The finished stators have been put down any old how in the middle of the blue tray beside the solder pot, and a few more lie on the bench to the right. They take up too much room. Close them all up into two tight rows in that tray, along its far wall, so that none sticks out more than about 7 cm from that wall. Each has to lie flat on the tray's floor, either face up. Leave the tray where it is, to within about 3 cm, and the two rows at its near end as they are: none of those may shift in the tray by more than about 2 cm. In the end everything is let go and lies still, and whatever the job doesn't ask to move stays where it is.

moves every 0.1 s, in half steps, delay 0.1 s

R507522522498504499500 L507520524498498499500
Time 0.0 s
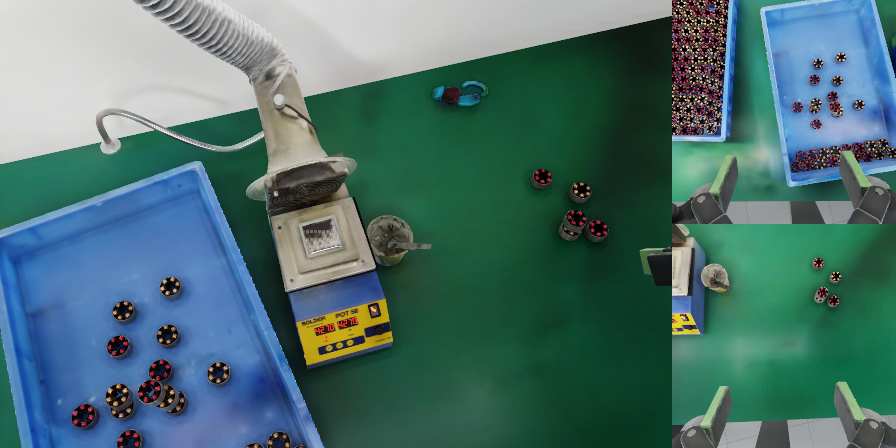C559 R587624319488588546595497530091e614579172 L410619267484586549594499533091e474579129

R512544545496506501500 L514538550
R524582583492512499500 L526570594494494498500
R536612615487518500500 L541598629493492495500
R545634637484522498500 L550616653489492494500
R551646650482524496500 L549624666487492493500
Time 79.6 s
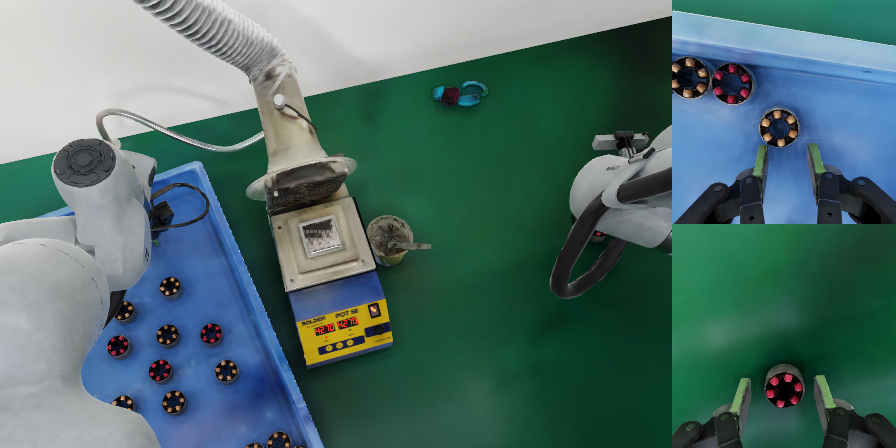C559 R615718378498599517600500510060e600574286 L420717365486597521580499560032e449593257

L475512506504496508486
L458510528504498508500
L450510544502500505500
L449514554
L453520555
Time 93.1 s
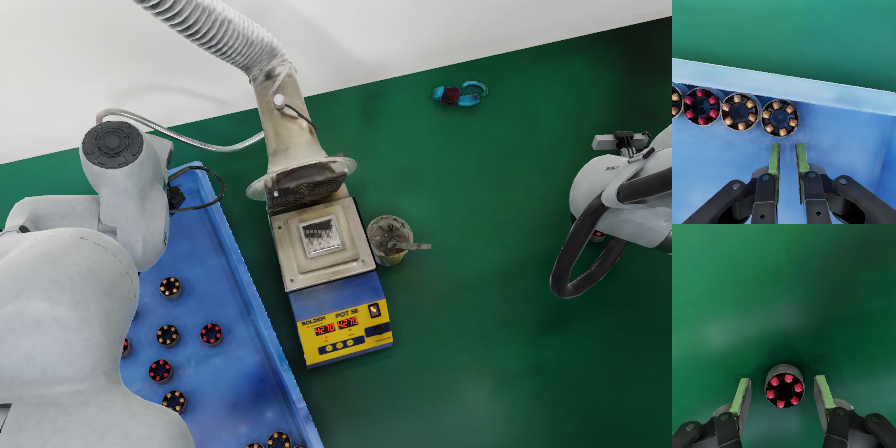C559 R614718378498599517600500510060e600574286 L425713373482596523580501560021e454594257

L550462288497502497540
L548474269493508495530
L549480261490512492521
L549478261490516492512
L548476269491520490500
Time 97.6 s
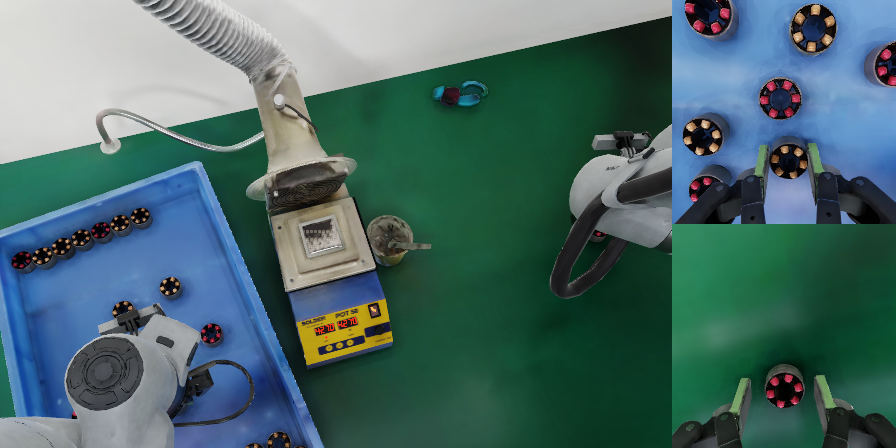C559 R614718378498599517600500510060e600574286 L443717301492598515590501544036e455563228

L501498498498500499466
L500498500500500500466
L500498500500500500466
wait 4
L502470501
L502444501
L497430520
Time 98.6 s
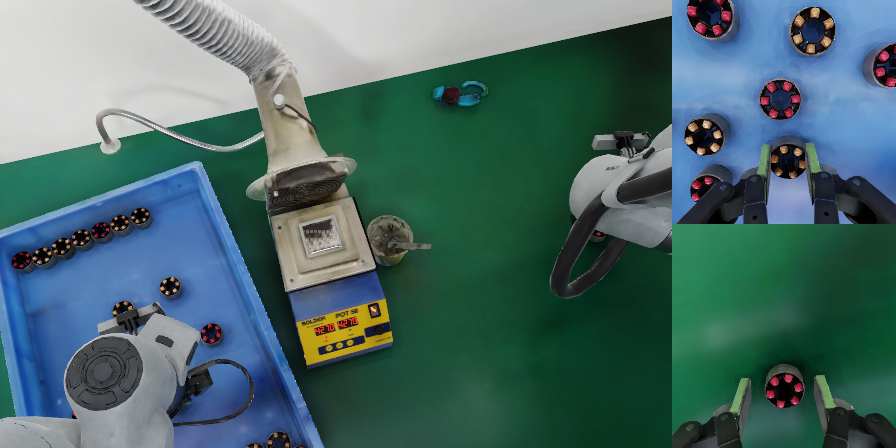C559 R614718378498599517600500510060e600574286 L443716302492598516590501544034e455563226

L495424538
L485446584496496499490
L476472627496494501490
L468496667496492501490
L464518691495492502490
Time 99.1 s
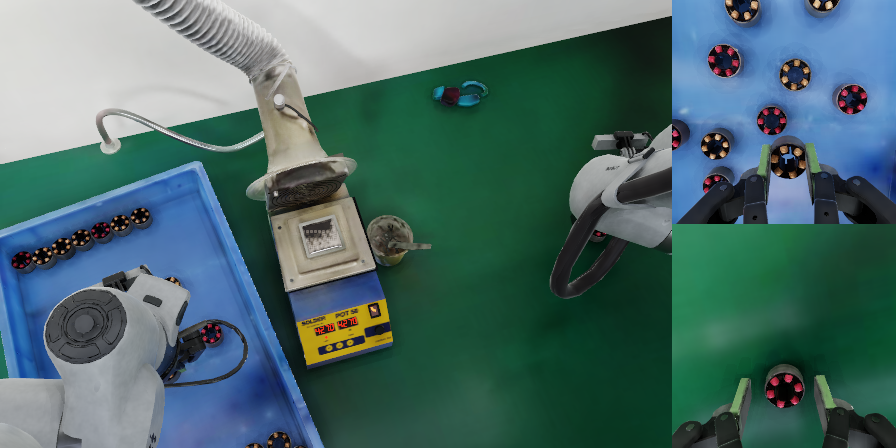C559 R614718378498599517600500510060e600574286 L441703315492598518588498548034e455562224

L463536706493490502490
L463548712493490502490
L464552716494490500490
L463552718494490500490
L464552710494488500490
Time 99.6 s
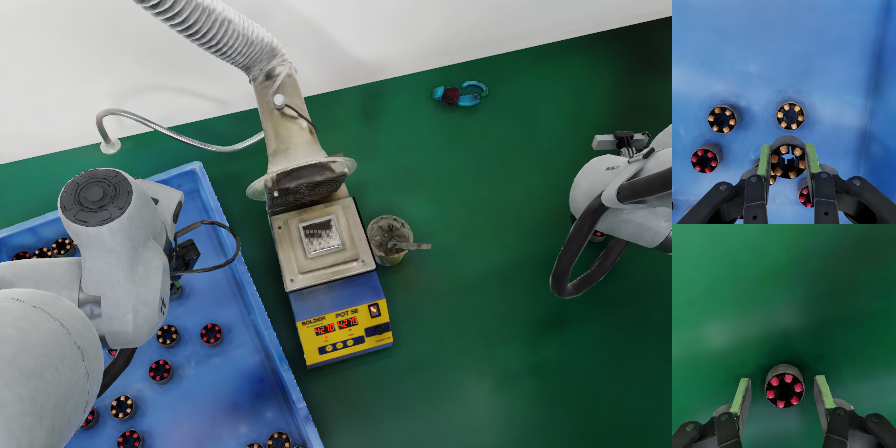C559 R614718378498599517600500510060e600574286 L436702345490598517585499553034e456572239

L467550701494488500490
L473568665494490498490
L479586631494492498490
L484594588495494496490
L487592559495496496490
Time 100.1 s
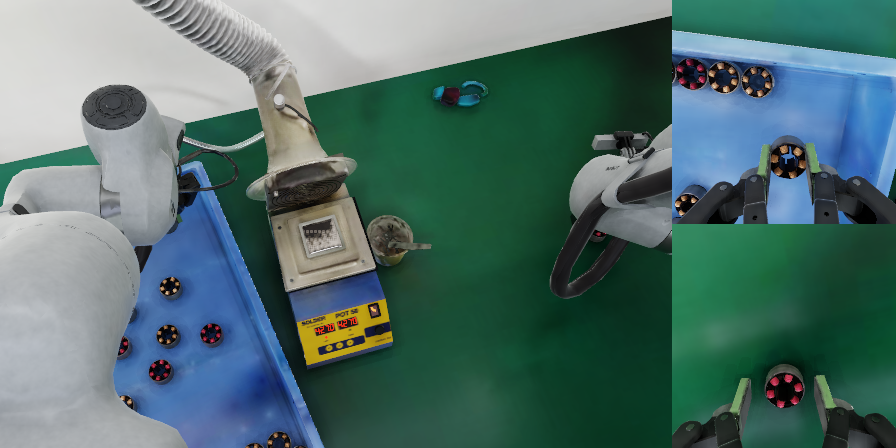C559 R614718378498599517600500510060e600574286 L432706373488598515582501558034e455592256

L491580537
L493568527
L494552517
L496542511
L495534507498498495490
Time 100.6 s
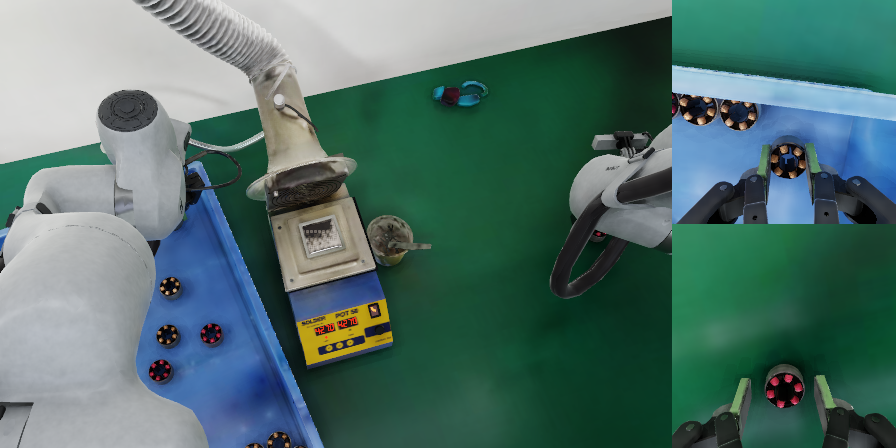C559 R614718378498599517600500510060e600574286 L431715379488598515582501558034e454602261

L496532505498498495490
L495530502496498494490
L495532502496498494490
L496532501495498496490
L496532501495498496490
L497534501495498496490
L497534501495498496490
L497534501495498496490
L496534499495498496490
L496534499495498496490
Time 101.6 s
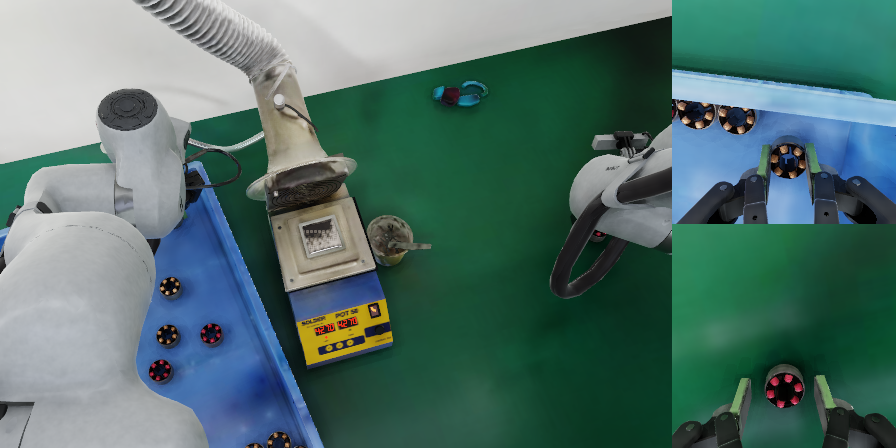C559 R614718378498599517600500510060e600574286 L431715379488598515582501558034e453603262

L496530501
L497522503
L497518503
L497514503
L497512503
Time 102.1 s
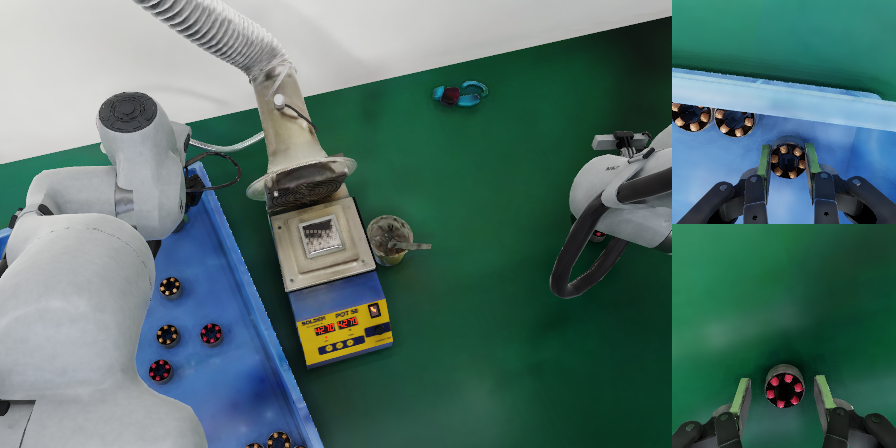C559 R614718378498599517600500510060e600574286 L430717379489598514581501558034e453605263

L497512501
L497512501
L498512499
L498512499
L498512499
L498512499
L498512499
L498502499501500498516
L499494497500500500516
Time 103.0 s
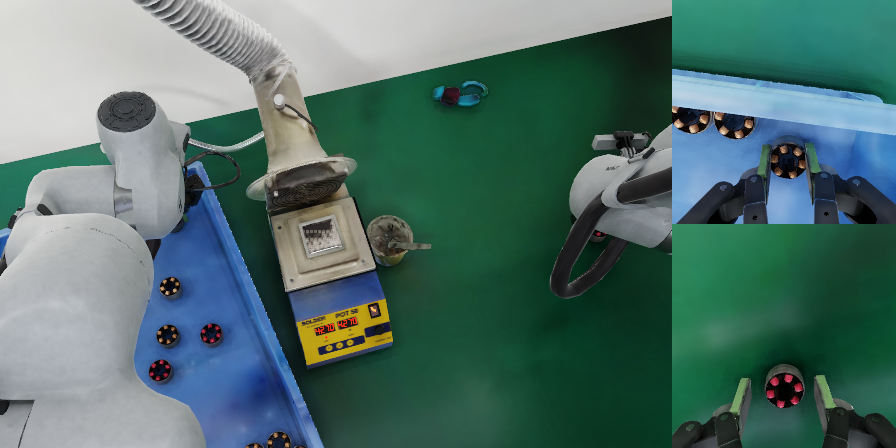C559 R614718378498599517600500510060e600574286 L430717380490599514581500559034e453605263

L512492479505500504516
L527488461508500507510
L536488445513500511491
L540484429514502514490
L527484435512498515470
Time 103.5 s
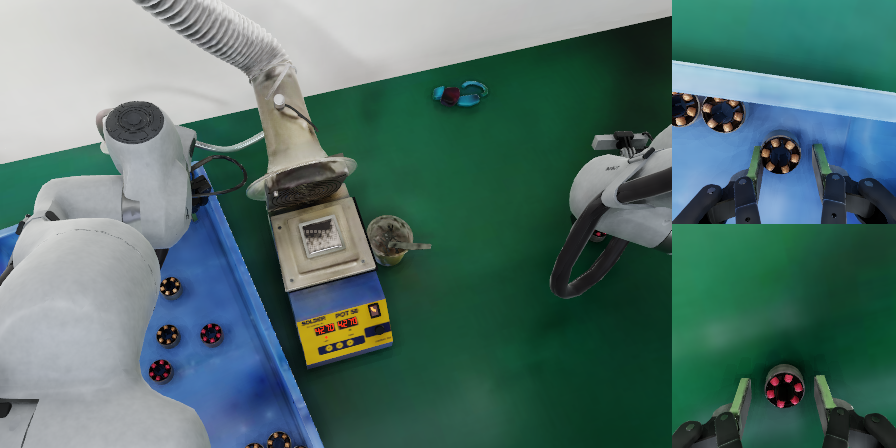C559 R614718378498599517600500510060e600574286 L434718379489598518581499559043e454604262

L500500500500500500500
L500500500500500500504
L497498501500500500508
L496498499500500500508
hold
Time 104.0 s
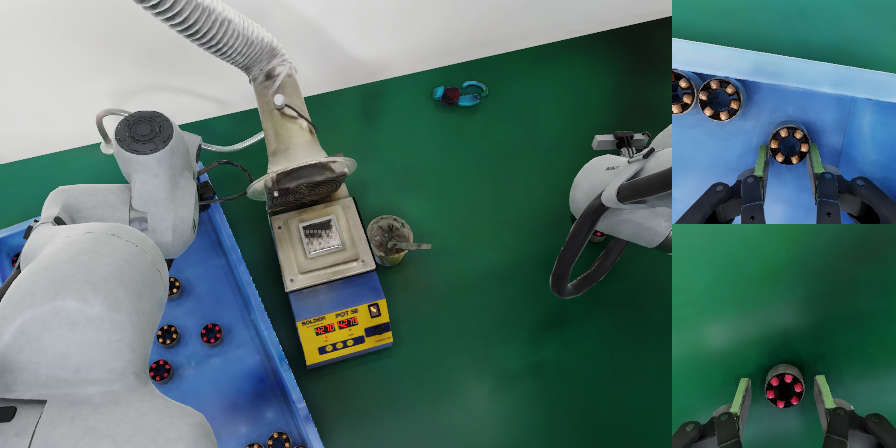C559 R614718378498599517600500510060e600574286 L435719378488597519580499560039e456602261

hold
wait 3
L501494496503502499500
L502488494508504496500
L504484489511506493500
L505480479513510492500
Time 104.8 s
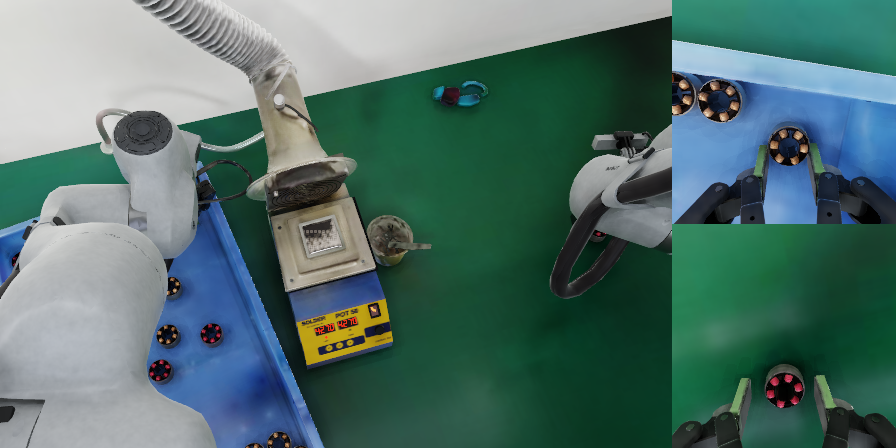C559 R614718378498599517600500510060e600574286 L435718379489597521580497560039e455601261

L509482467513510492500
L510482459513510492500
L512484460512508496491
L513484462509506499491
L511486468506502500481
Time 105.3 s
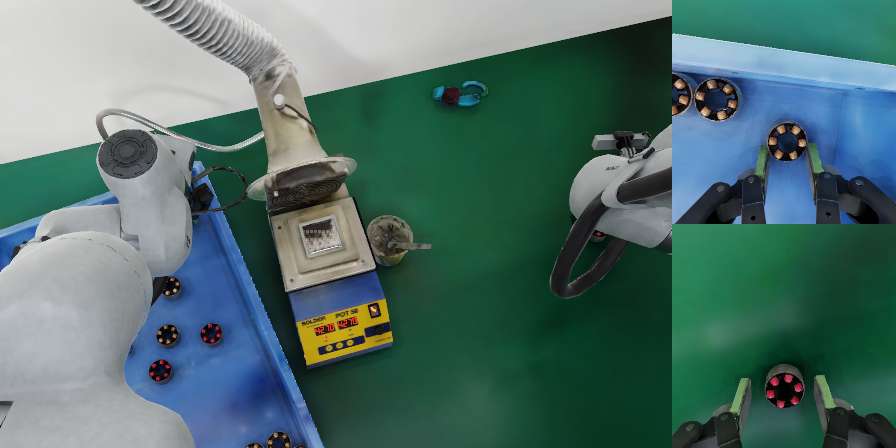C559 R614718378498599517600500510060e600574286 L435718378493596528582490557033e453598260

L511486474504500501488
L495490490501496504491
L482492504498490506500
L462492512496484511500
L450494521493478514500
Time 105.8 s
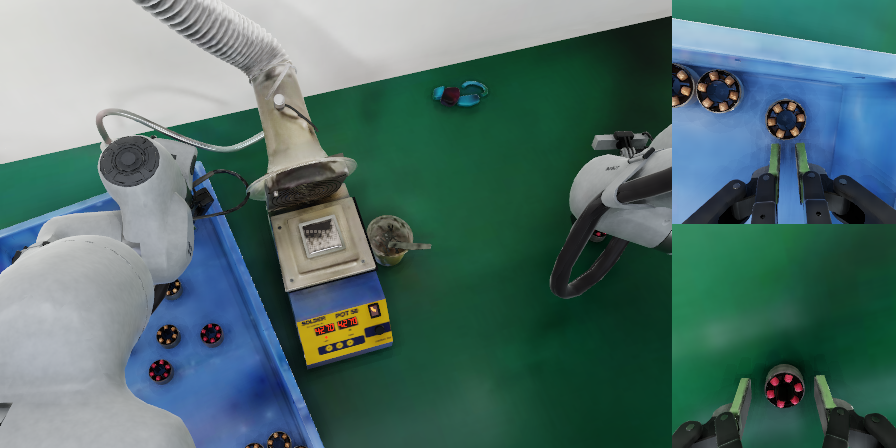C559 R614718378498599517600500510060e600574286 L435717377492595529581490558018e454597259

L448498528491476518500
L450502533491478520500
L465504528494486517500
L475504523497492514500
L484504516500496511500
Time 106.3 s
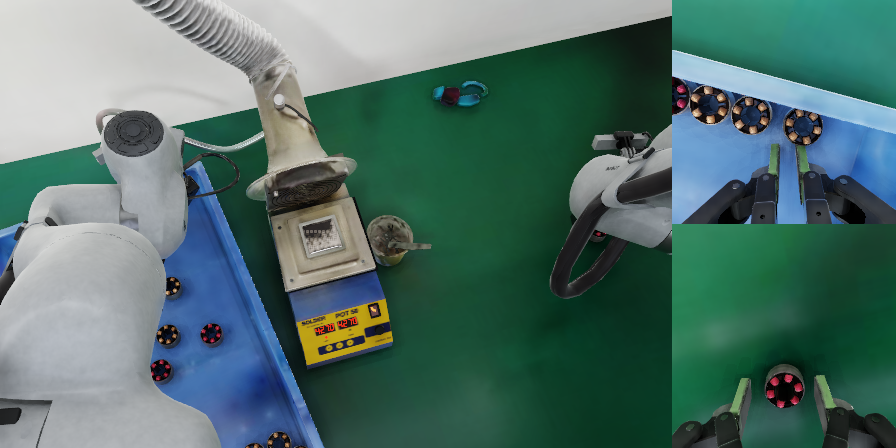C559 R614718378498599517600500510060e600574286 L429716379483596521573498568018e456601261

L480500514502498511500
L478498513503500510500
L477498511503500510500
L477498511503500510500
L477498511503500510500
L471498509503500510500
L468498506503500510500
L463496502503500510500
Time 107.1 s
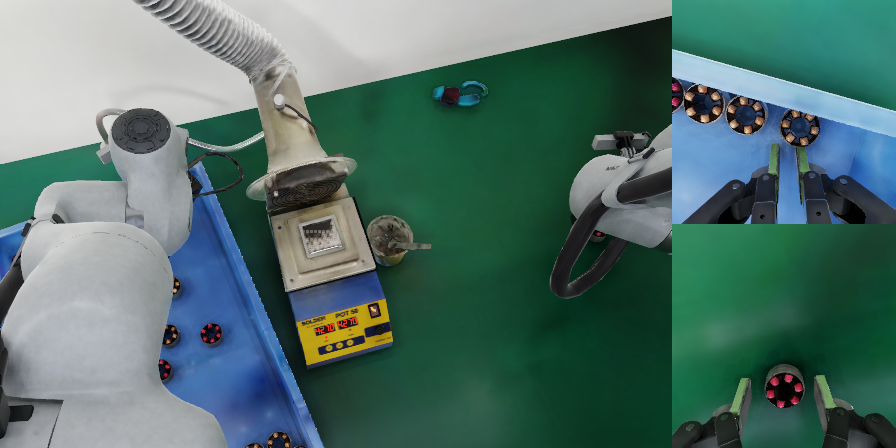C559 R614718378498599517600500510060e600574286 L429717380482596521573498569018e457603262

L456496497503500510500
L451496493503500510500
L445496489503500510500
L441494487503500510500
L438494484503500510500
L440490489504500508500
L449488495504500508500
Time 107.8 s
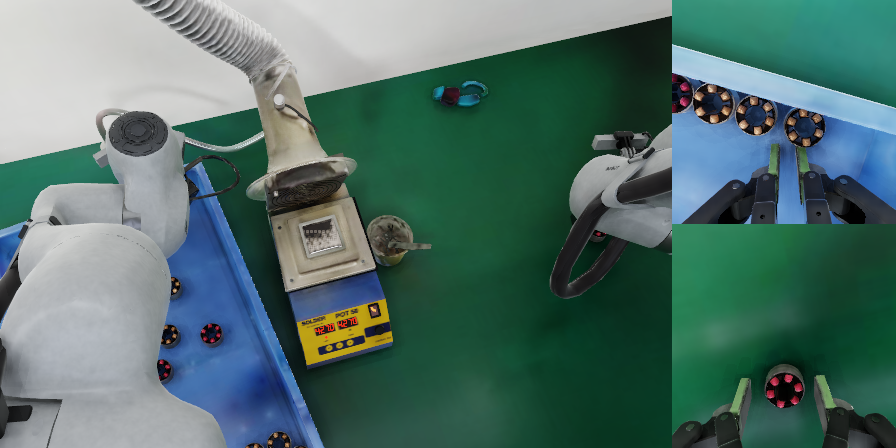C559 R614718378498599517600500510060e600574286 L427718378481596519572500569018e457603262

L460486500506502506500
L464484504506502506500
L466484505506504506500
L470482506506504506500
L472482507506504506500
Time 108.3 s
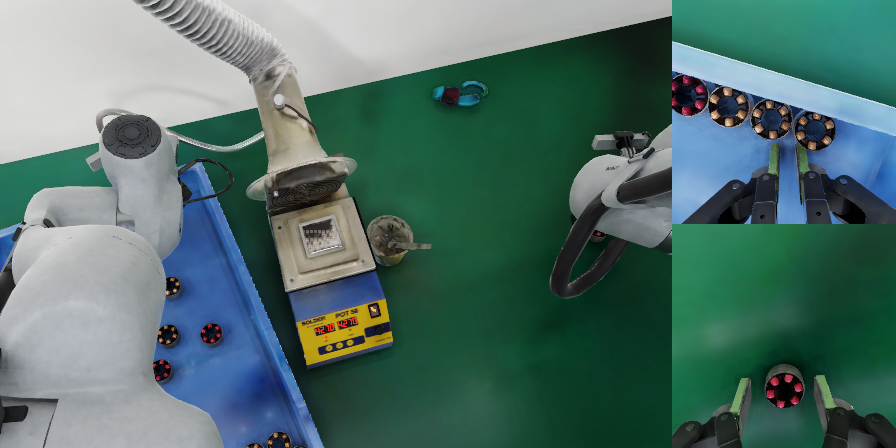C559 R614718378498599517600500510060e600574286 L425719377481596518571501570018e456602261

L474482508506504506500
L474482508507504505500
L476482508507504505500
L478482509507504505500
L480480510507504505500
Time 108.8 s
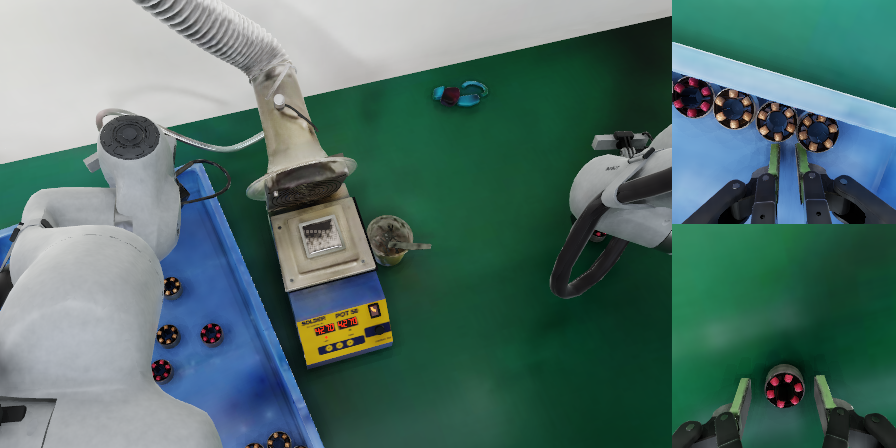C559 R614718378498599517600500510060e600574286 L423719376480596518571501570018e456602261

L483480511507504505500
L485480512507504505500
L487480512507504505500
L490480511507504505500
L490482511507506505500
L490482511507506505500
L490482511507504505500
L506474496508504503500
L523468478508504503500
L538446452508504503500
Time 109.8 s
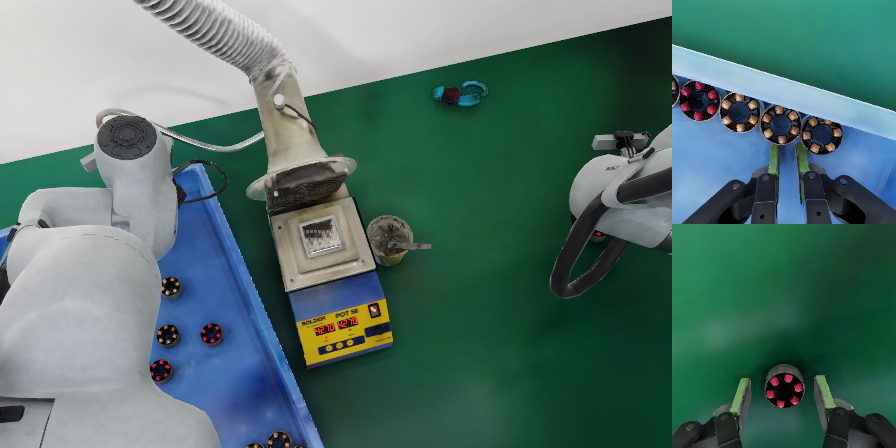C559 R614718378498599517600500510060e600574286 L422718376480596519571502570018e456601261

L550426426505504504500
L548430371501506503540
L541440326500508500540
L535460288493526495539
L531474265488544492530
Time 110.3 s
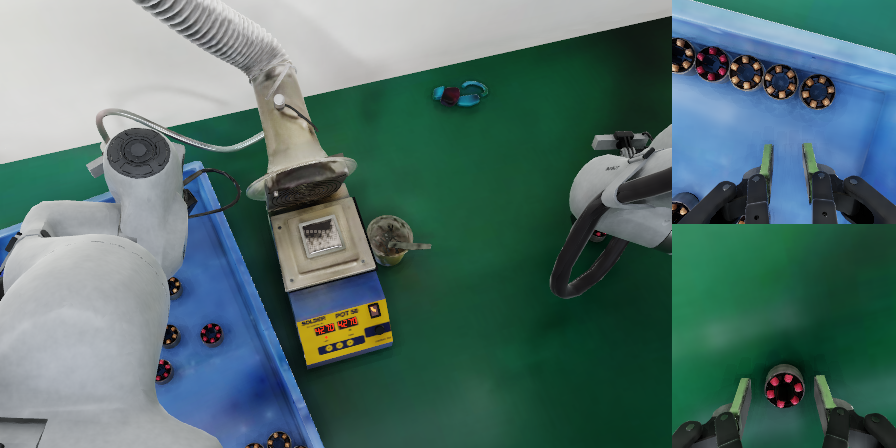C559 R614718378498599517600500510060e600574286 L429711363479595522575501567040e459587252

L532478261484558490521
L534476266485564488512
L534472291487560489500
L531470316489556490500
L530482356494542494500
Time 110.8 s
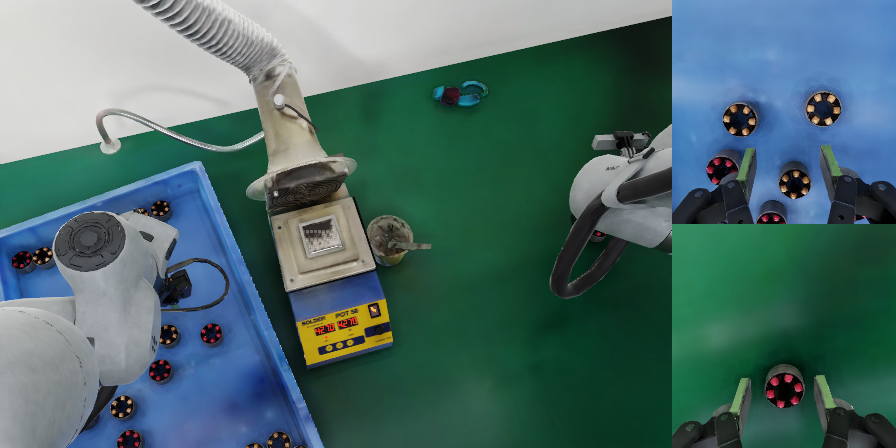C559 R614718378498599517600500510060e600574286 L431711332489598517591503542061e454571239

L527496389498530495500
L523516417501520496500
L521530435503512499500
L517538451503508499500
L514542460503506499500
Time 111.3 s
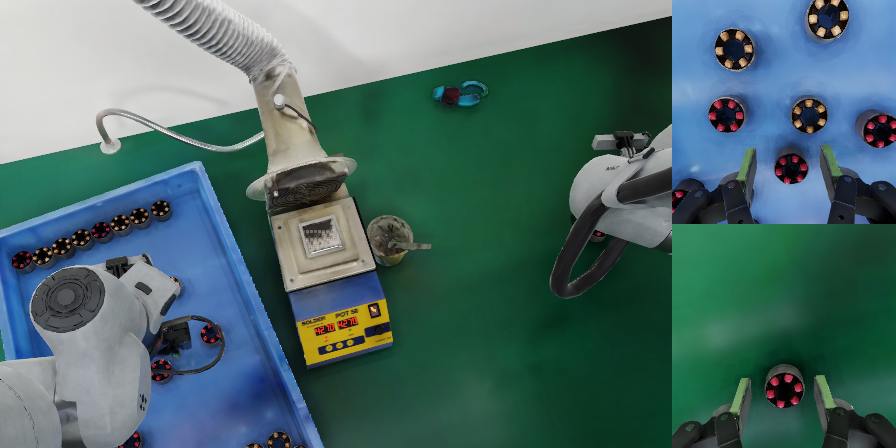C559 R614718378498599517600500510060e600574286 L434713317494599515596501529061e450566232

L511528476
L505512485
L503500491
L503494492
L503494492
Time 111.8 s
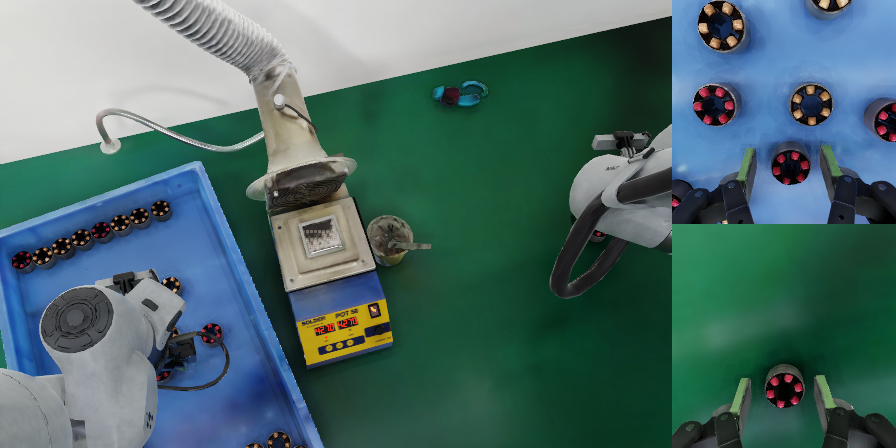C559 R614718378498599517600500510060e600574286 L435718314494599515596501528061e450567234

L503494492
L503494492
L503494491
L504496489
L504496489
L504494489
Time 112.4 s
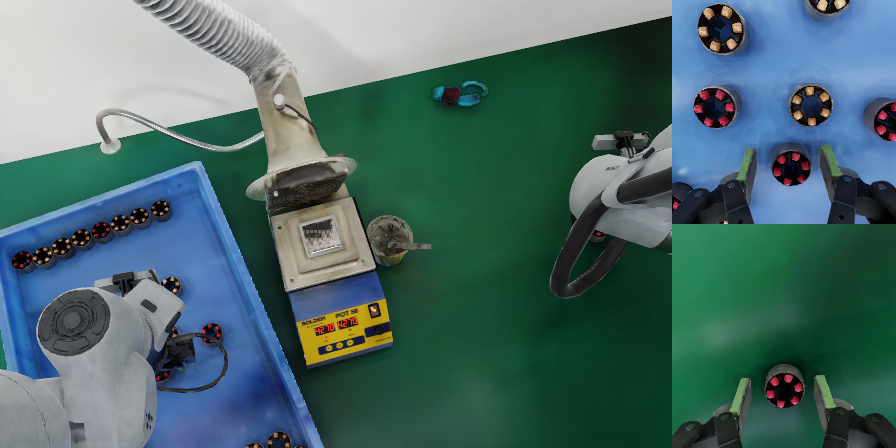C559 R615718378498599517600500510060e600574286 L435718314495599516596501527061e450567234

L503494491
L503494491
L503494491
L503494491
L503494491
L503494492
L502492494
L501494496
L501494498
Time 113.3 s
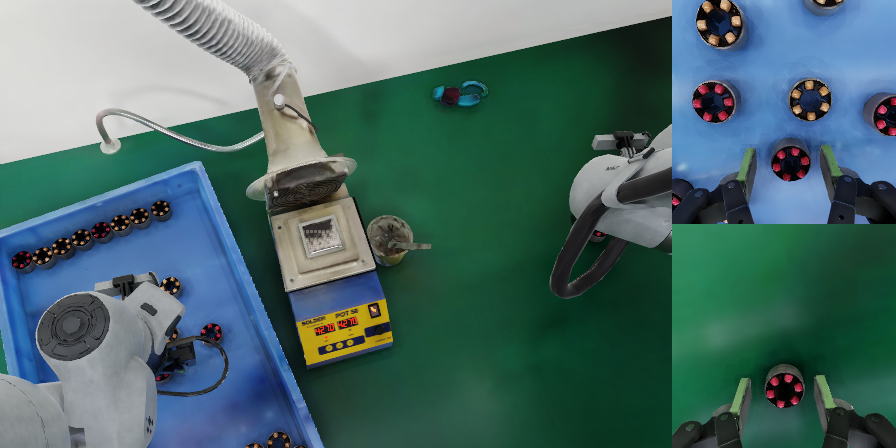C559 R615718378498599517600500510060e600574286 L435718313495599516596501527061e450567233

L501496498
hold
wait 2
L502498501500500500460
L502500501500500500460
L500500500500500500460
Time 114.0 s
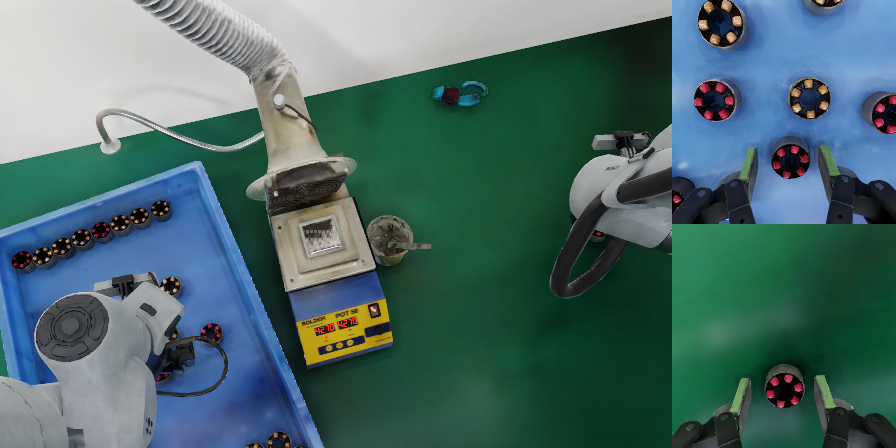C559 R615718378498599517600500510060e600574286 L435717313495599516596501527048e450567233

L501500498500500500460
L500500500500500500462
L500500500500500500466
L500500500500500500466
L500500500500500500466
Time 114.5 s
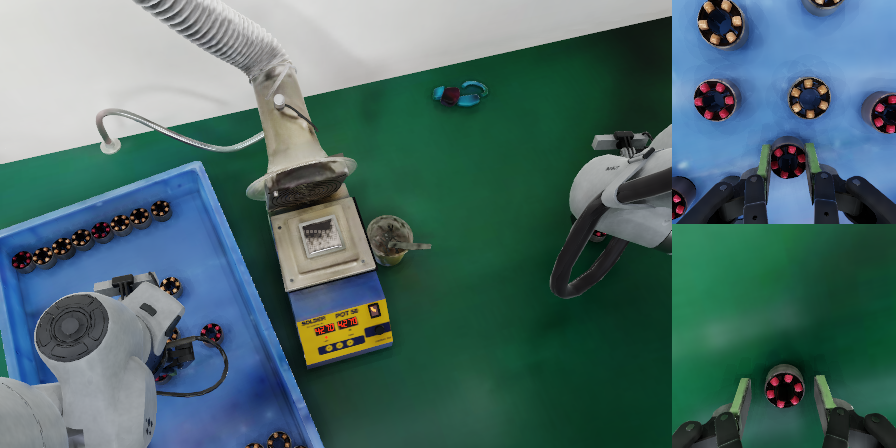C559 R615718378498599517600500510060e600574286 L436717313495598517596500527034e450566231

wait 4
L500474500
L500448500
L500430519
L501422534
L498444578
L494470619496498501490
L492498661495498502490
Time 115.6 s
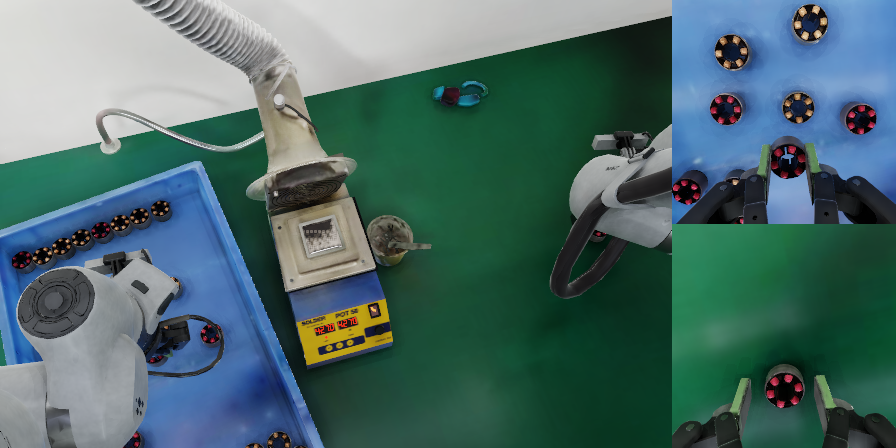C559 R615718378498599517600500510060e600574286 L436706319496598519596499527034e450564228

L493520688495496502490
L495538704493494502490
L496548713493492502490
L497550707493492502490
L496548698495492502490
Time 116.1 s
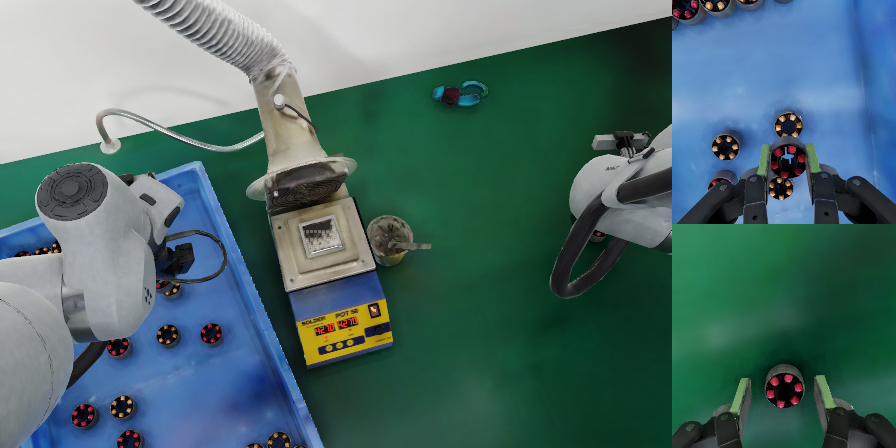C559 R615718378498599517600500510060e600574286 L435703351496598518596499527034e450575242

L496564660496494501490
L496578624496494501490
L496584583496494501490
L494580557496494501490
L495568538496494501490
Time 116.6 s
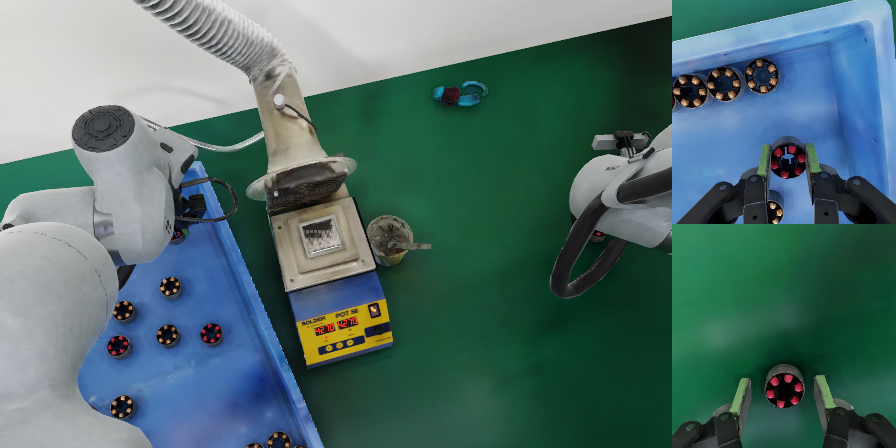C559 R615718378498599517600500510060e600574286 L435710370495598518596499528034e450590255

L496556528496496501490
L497542520497496501490
L499532515497496501490
L500524513497496501490
L499522510
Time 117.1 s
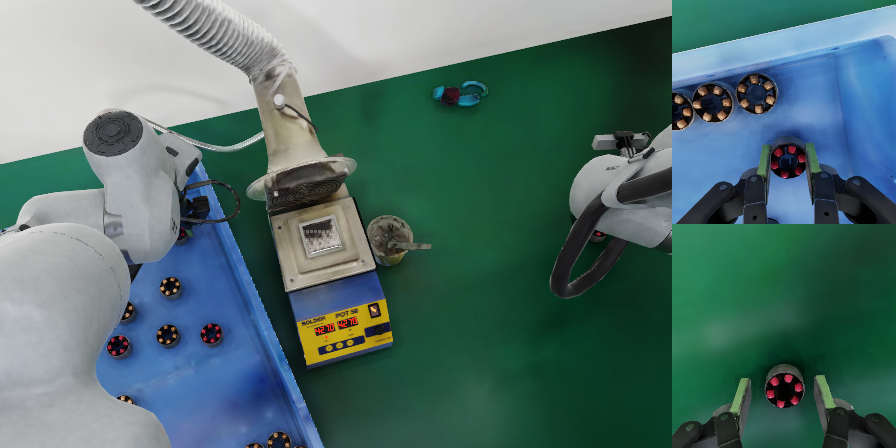C559 R615718378498599517600500510060e600574286 L434716373495598518596499528034e449596259

L499522510497496501490
L499522508496496501490
L499524508496496501490
L499524508496496501490
L499524508496496501490
L500524506496496501490
L498524506496496501490
L498524506496496501490
L498524506496496501490
L500524506496496501490
L500524506496496501490
L500522506
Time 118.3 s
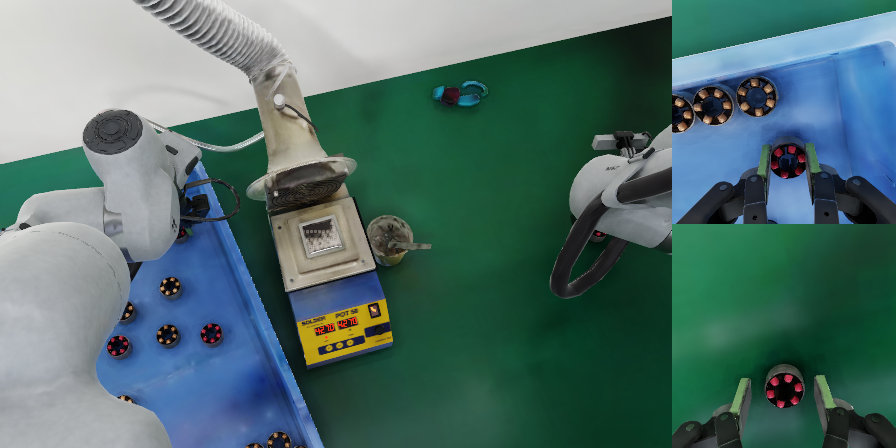C559 R615718378498599517600500510060e600574286 L434716374495598517596499528034e449597259

L500518506
L499516504
L499514504
L499514504
L499514504
L499514504
L499514504
L499514502
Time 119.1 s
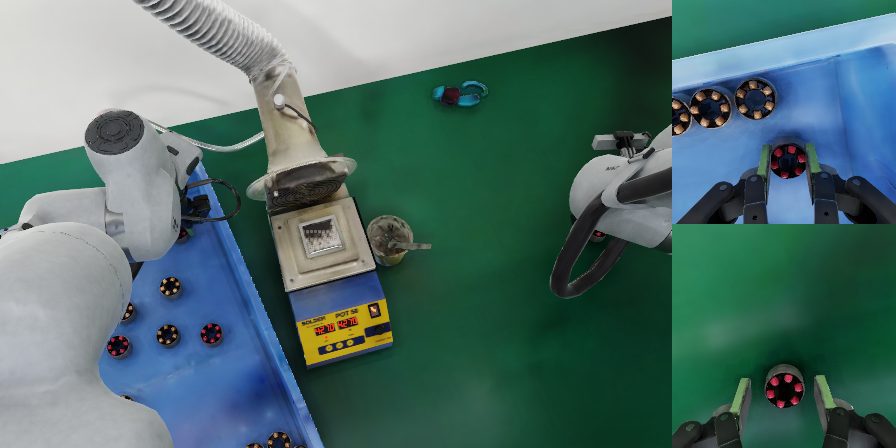C559 R615718378498599517600500510060e600574286 L434717374496598517596499529034e449598259

L499512504
L499512502
L499512502
L498512499
L498512499
